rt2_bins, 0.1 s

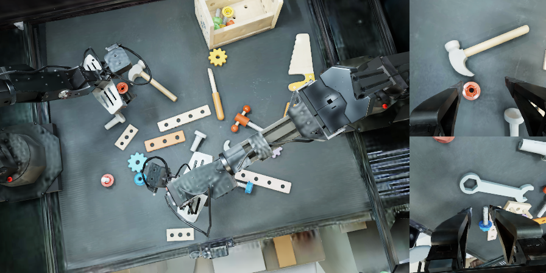R -157 -4 70, 7 -23 -97, 87 -46 17, 24. L 142 159 59, 22 -47 -86, -92 -38 -3, 59. Camera -191 1 862, 19 -3 -98, -20 -98 -1

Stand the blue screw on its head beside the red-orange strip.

0 126 121 128 119 132 126 150 128 128 128 128 128 128 0
